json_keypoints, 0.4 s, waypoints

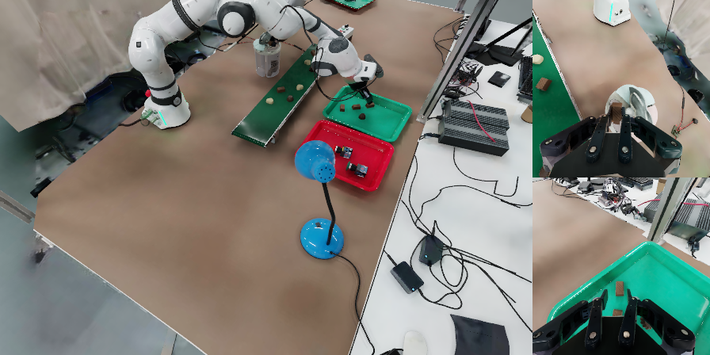R 738 -51 49, 41 41 -81, 71 -71 0, 42. L 240 -27 174, -38 -26 -89, -83 51 21, 21. Camera 851 -1154 861, -30 50 -81, 87 49 -2
{"right": {"points": [688.8, -100.6, 146.1, 716.0, -29.0, 48.6, 760.0, -72.9, 48.5]}, "left": {"points": [286.0, 4.5, 280.2, 222.9, -16.5, 178.3, 256.9, -37.3, 169.6]}}

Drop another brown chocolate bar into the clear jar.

{"right": {"points": [691.9, -97.0, 144.9, 719.3, -25.5, 47.4, 763.3, -69.4, 47.4]}, "left": {"points": [283.2, 2.7, 277.7, 228.8, -23.9, 173.5, 245.6, -34.1, 169.3]}}
